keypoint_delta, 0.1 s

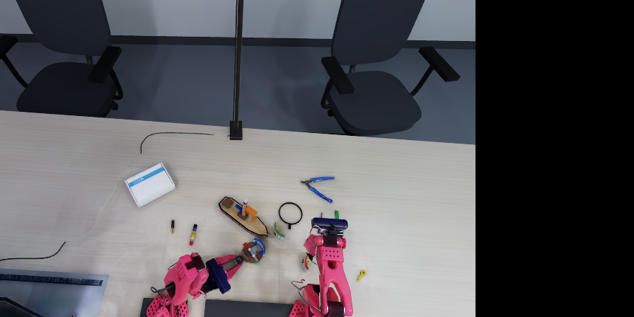R 234 793 231, 2 99 15, -81 -7 58, 18. L 18 860 226, 77 43 48, 53 0 -85, 19. Camera 878, 2 82 57, 100 -3 0

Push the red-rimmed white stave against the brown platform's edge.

R498519515494500476502505472 L500501497490501517511501484
